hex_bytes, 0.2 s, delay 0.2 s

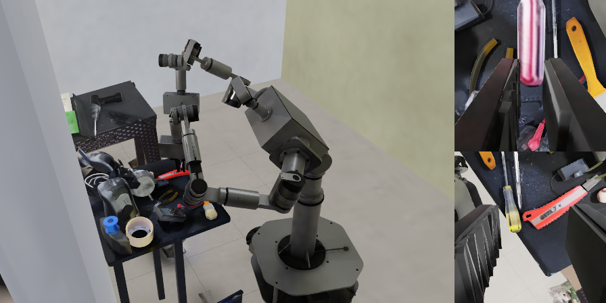R -189 1002 1613, -2 98 -18, -100 0 10, 40. L -184 1083 1469, 1 97 25, 100 1 -9, 13. Base. Camera 1246, 0 56 83, 100 0 0

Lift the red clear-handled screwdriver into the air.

8218218437D18AF800735800800800800800800FFF800800800
